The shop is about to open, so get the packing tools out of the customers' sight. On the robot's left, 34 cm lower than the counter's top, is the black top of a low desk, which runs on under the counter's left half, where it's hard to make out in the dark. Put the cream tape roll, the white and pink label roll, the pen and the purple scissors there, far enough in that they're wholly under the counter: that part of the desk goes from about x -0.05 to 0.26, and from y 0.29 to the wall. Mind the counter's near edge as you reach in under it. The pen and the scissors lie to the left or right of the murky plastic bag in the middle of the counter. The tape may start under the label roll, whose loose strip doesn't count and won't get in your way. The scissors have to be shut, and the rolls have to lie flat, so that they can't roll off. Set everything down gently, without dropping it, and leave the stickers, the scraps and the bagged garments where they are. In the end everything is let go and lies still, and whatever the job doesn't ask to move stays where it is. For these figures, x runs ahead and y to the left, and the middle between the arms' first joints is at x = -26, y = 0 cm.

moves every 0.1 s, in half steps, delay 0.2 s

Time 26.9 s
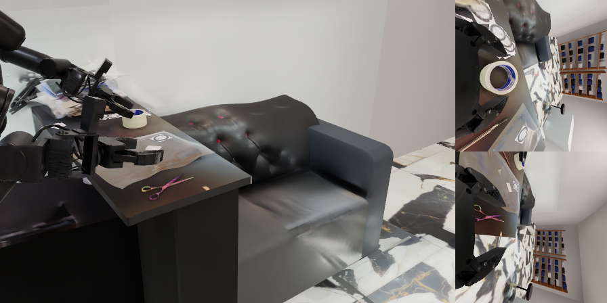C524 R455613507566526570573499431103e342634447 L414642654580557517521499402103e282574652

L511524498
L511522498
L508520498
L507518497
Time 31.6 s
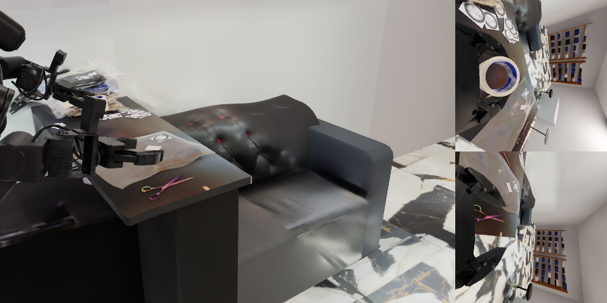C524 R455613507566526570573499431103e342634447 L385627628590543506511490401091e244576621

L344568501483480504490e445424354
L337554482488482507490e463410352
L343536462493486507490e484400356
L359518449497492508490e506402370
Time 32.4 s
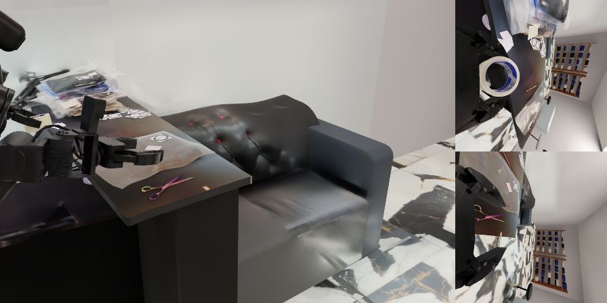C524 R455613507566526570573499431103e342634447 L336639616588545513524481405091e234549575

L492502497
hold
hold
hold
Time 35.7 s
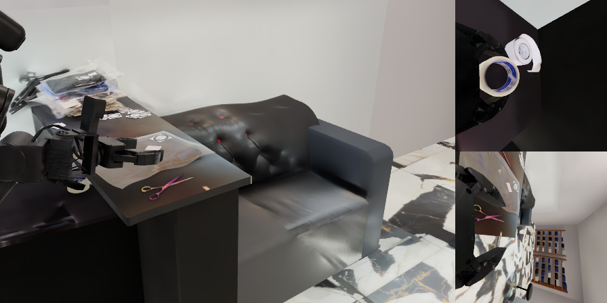C524 R455613507566526570573499431103e342634447 L346729674573557538547499412091e267632598

hold
hold
hold
hold
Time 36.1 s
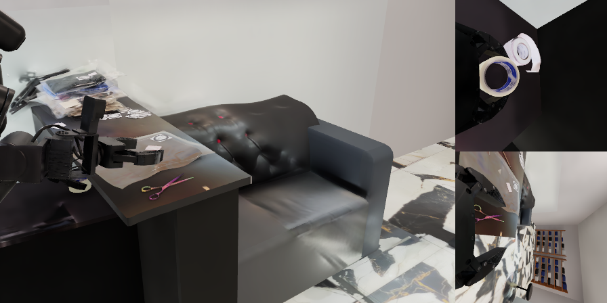C524 R455613507566526570573499431103e342634447 L346729675573557538547499412091e268632598

L500512500
L500524500
L503526499
L506518499
L504512501
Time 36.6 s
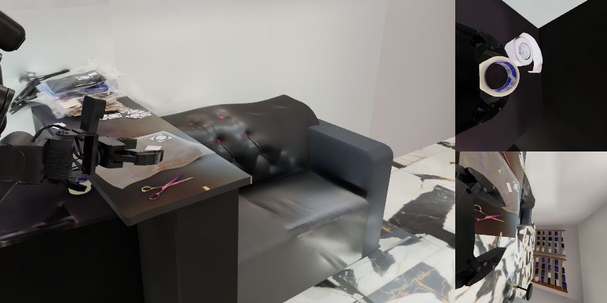C524 R455613507566526570573499431103e342634447 L346732675572558538546500411091e271634599

L504506498500500500514
L501506496499498502513
L499504494499498502511
L501502496500500500506
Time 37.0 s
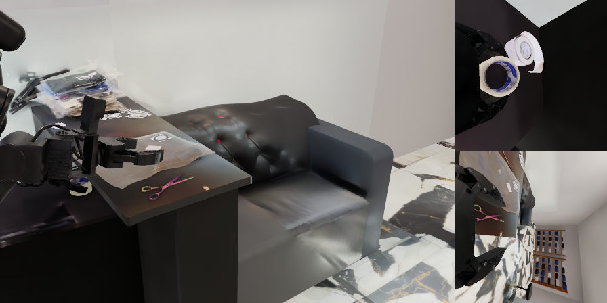C524 R455613507566526570573499431103e342634447 L347733675573557538547500412094e273635600

L499504497
L499504497
hold
hold
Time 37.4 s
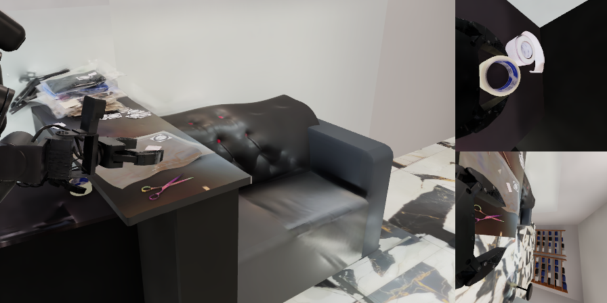C524 R455613507566526570573499431103e342634447 L346734675572558539547500412103e273635599

L492492495
L484484492
L473484490
L469484492
L471482493
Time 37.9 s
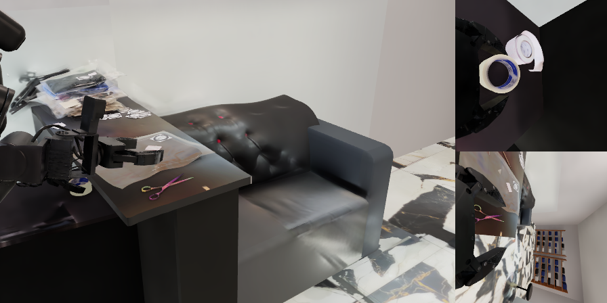C524 R455613507566526570573499431103e342634447 L346732673573557538547500412103e270634598

L471482493
L471482493
L471482493
L479488499
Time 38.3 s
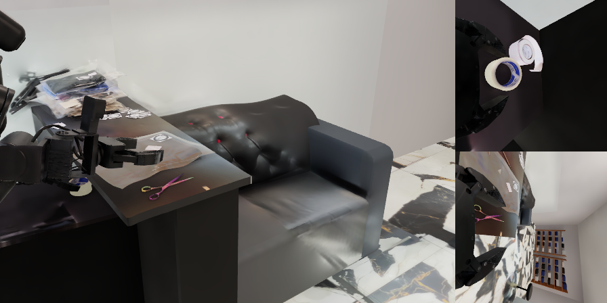C524 R455613507566526570573499431103e342634447 L341728670573557538547499412103e264631595

L487494501
L494498506
L496498507
L496498507
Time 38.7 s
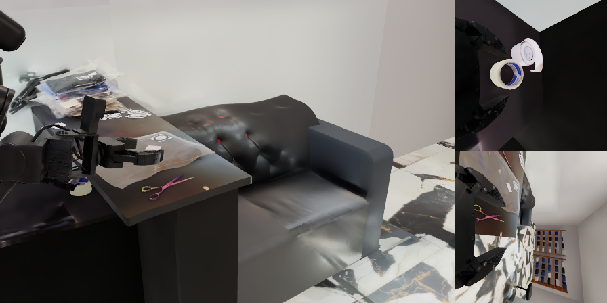C524 R455613507566526570573499431103e342634447 L339727669573557538547500412103e261629594

L496498507
L498498503
hold
hold
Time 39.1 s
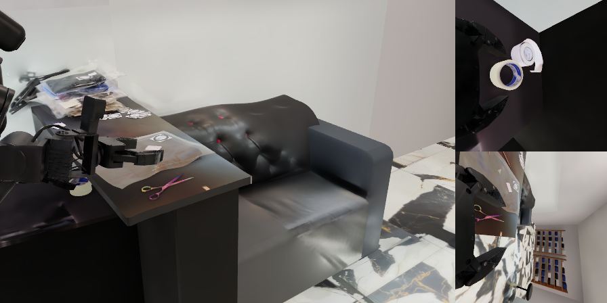C524 R455613507566526570573499431103e342634447 L338726670572557538547500412103e261629594

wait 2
L498496496e496496499
L494486484501504498500e485490490
L487472465501508498500e468478479
L476454449502510497500e452466467
L469438430503512495500e442450457
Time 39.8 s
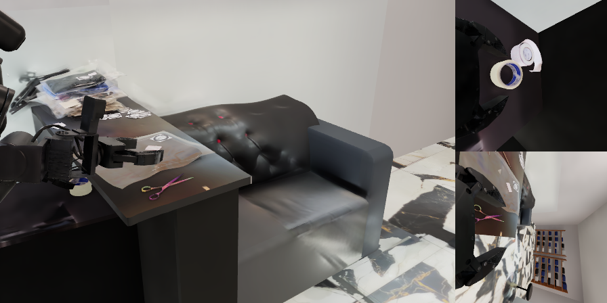C524 R455613507566526570573499431103e342634447 L338724669573557538545500411103e259627593

L465424418506514494500e433436452
L466408409506516494500e430422450
L467394404503518495500e431406448
L472380400503520495500e435394450
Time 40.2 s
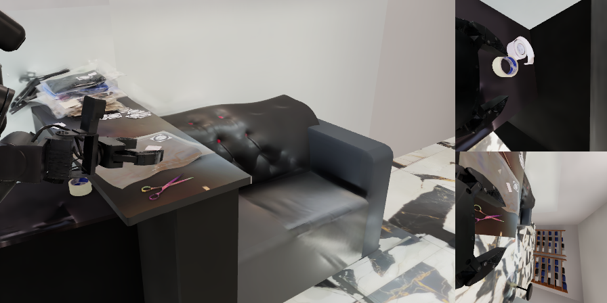C524 R455613507566526570573499431103e342634447 L333706654580551532536502407103e246614585

L478370398506520494500e443382456
L487368396505522496500e454376461
L494370399503522495500e465374465
L503372404502520494500e477378473
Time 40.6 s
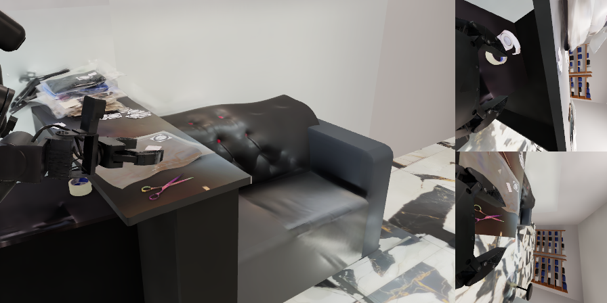C524 R455613507566526570573499431103e342634447 L331680634587545522522505403103e236593576

L508384410499520497500e487386480
L515396419499518497500e495396485
L515416433501516498500e499414490
L511440450500512500500e503438495
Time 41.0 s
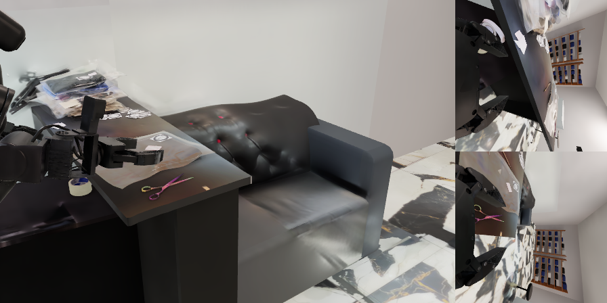C524 R455613507566526570573499431103e342634447 L334657619591541511509505401103e232574572

L505464470498506499500e503462495
L502486487e502484497
L499496497
hold
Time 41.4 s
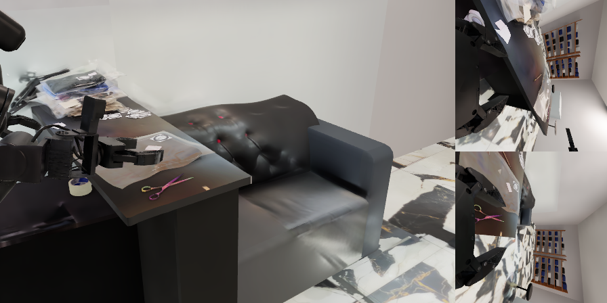C524 R455613507566526570573499431103e342634447 L336647610592540504503505400103e232563571

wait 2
L502498504e499502502
L513498513499498497500e498508518
L529496526499498494500e494514542
L545496537497498493500e495522566
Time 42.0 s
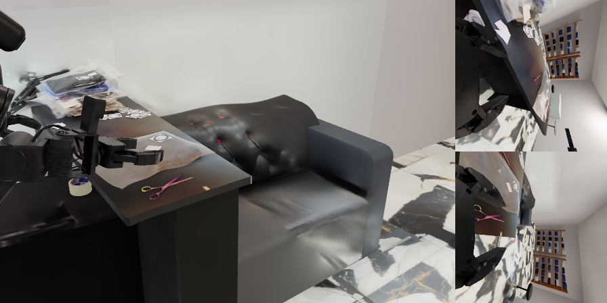C524 R455613507566526570573499431103e342634447 L337646612592539505504505400103e232563574

L561494545497498493500e498528584
L578492546495498492500e506532601
L591490543493498493500e516536615
L602490533492500495500e526538625
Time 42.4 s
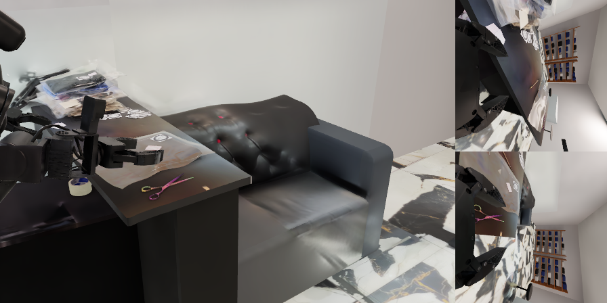C524 R455613507566526570573499431103e342634447 L347645622593536509509501400103e232568589

L612490523493502496500e541538632
L618490513494504498500e556536634
L621490498494508501500e571532632
L620490480496510502500e585526627
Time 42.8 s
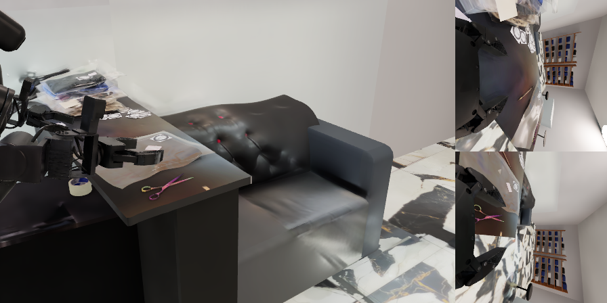C524 R455613507566526570573499431103e342634447 L365645629593535510512495401103e238573610

L614492467498510506500e596520617
L606492455502512508500e603512603
L594488447505514508500e604504589
L580490443506514509500e604496575
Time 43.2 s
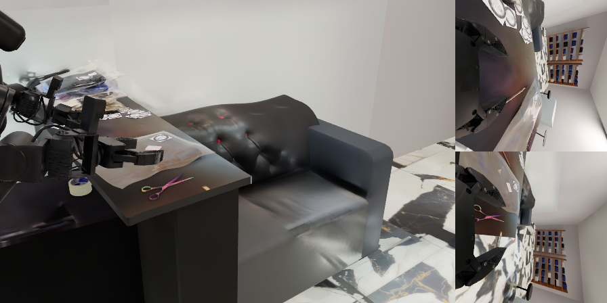C524 R455613507566526570573499431103e342634447 L390645625591541505509493401103e257578635

L567492441508514510500e598492559
L553492444508514510500e588492545
L537494450506512509500e572492533
L523500460506508506500e553494521
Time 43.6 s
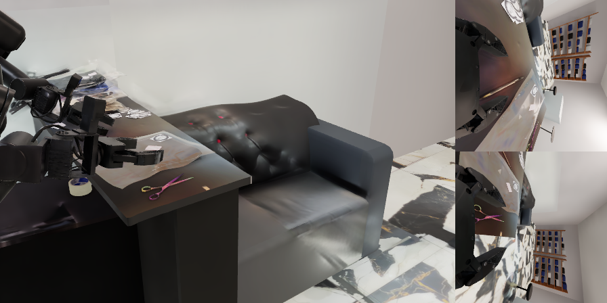C524 R455613507566526570573499431103e342634447 L403644616588547501502498400103e274577648

L515498477503506502500e535494513
L509496489e516496505
L504496498
hold
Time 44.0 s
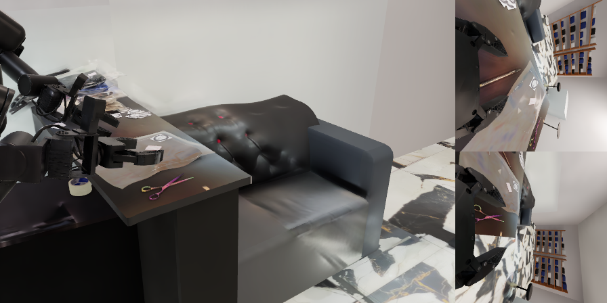C524 R455613507566526570573499431103e342634447 L406644610587550498498500400103e283577652

hold
hold
L507510500500500500460
L512520500500500500460
L509528501502500501460
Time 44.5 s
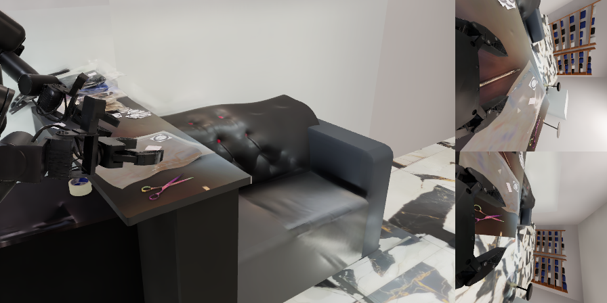C524 R455613507566526570573499431103e342634447 L407644610587550498498500400101e283576652

L506522499502500501460
L501518498499500502466
L500518500500500500476
L497512501500500500477
